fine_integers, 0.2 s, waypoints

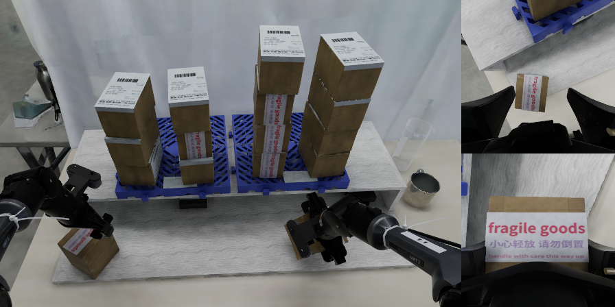R 300 -221 120, 39 -3 -92, -88 -29 -37, 90. L 303 314 174, 28 -8 -96, -42 -91 -4, 98. Camera -131 0 828, 71 -1 -71, -2 -100 0
30035,-22085,11973,-23145,17192,-4985,8954,30327,31438,17399,30110,-6780,4568,9837

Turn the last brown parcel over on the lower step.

30571,-21754,12744,-24394,16140,-5724,5998,29562,32682,16755,30079,-7278,2890,9943
